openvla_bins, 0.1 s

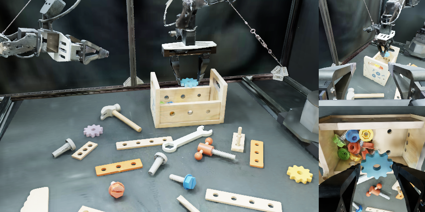R 88 -75 888, 2 89 46, 99 -8 12, 51. L -155 -140 763, 79 -7 61, 60 30 -74, 61. Camera 469, 0 -88 -47

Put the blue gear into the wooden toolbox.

128 128 128 128 128 128 151 128 128 128 128 128 128 255
